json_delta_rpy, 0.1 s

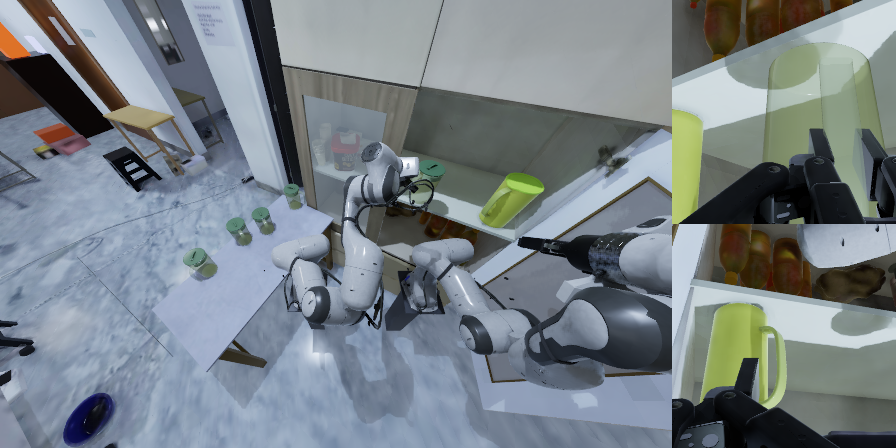R -164 -380 661, 62 -16 -76, 26 97 0, 89. L 207 -164 541, 37 -62 -70, 87 49 2, 21. Camera -454 136 1104, 63 2 -78, 2 -100 -1

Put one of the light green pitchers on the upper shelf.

{"left": {"position": {"x": 8.5, "y": -27.9, "z": -3.2}, "rotation": {"roll": -0.1, "pitch": -0.2, "yaw": -0.1}, "grip": 0.00}}
